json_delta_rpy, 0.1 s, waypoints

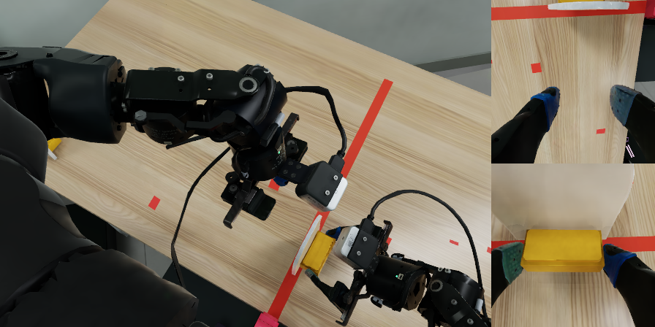R 210 -30 54, 4 79 -61, 100 -5 0, 63. L 219 69 171, 0 -21 -98, -100 3 0, 44. Camera 44 14 675, 36 20 -91, 48 -88 0

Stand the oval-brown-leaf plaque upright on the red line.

{"right": {"position": {"x": -7.1, "y": 11.0, "z": -3.1}, "rotation": {"roll": 4.6, "pitch": 0.1, "yaw": 0.4}, "grip": 0.24}, "left": {"position": {"x": -0.5, "y": 0.9, "z": 0.0}}}
